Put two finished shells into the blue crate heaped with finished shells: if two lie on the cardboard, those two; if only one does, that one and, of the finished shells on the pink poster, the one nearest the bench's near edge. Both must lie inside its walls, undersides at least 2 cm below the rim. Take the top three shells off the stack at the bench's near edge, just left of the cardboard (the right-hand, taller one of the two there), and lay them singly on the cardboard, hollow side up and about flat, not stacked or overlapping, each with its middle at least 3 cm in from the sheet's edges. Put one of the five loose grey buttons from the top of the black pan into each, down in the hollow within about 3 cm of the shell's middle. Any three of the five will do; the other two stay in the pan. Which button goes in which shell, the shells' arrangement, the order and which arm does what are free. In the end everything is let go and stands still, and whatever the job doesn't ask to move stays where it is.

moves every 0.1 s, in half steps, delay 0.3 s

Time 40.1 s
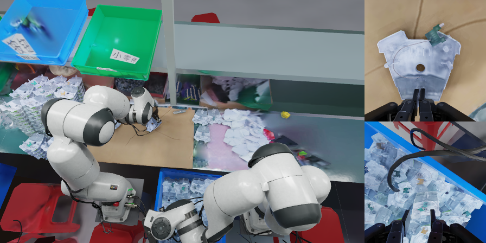C566 R484776233500600500453500589035e567632264 L461785378515599504443506582006e422633306

hold
hold
hold
L500498500498500499529
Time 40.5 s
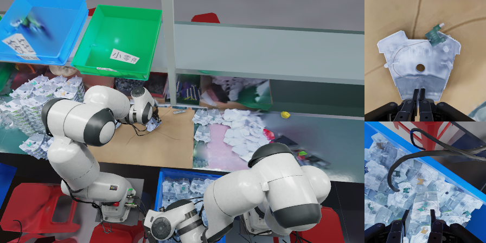C566 R484776233500600500453500589035e567632264 L461785378515599504443505582006e423633306

L501498498498500499529
L501496498498500499529
L500496500498498499515
L500474500
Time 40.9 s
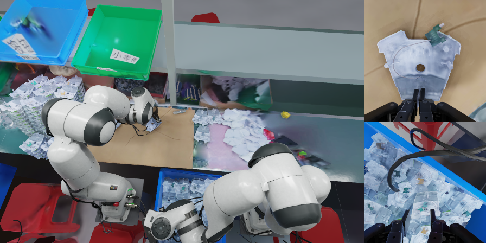C566 R484776233500600500453500589035e567632264 L461786378515599504443505582012e423633307

L498454499
L477420491500496500500
L453388481500492500500
L399388463499486502500
